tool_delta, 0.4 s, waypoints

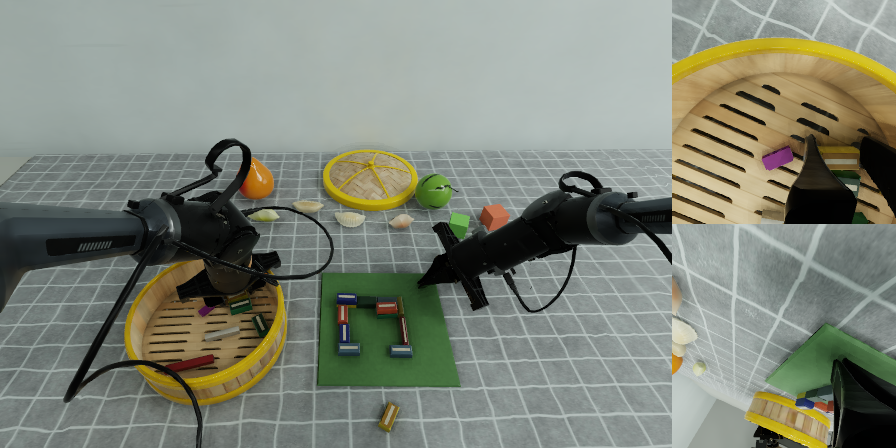R 153 488 380, -60 79 9, 31 34 -89, 0. L -160 476 353, -15 94 30, 89 -1 46, 40. Camera 507, 0 68 73, 100 0 0

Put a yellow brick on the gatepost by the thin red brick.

R501502501499500500500 L500500500500500500482
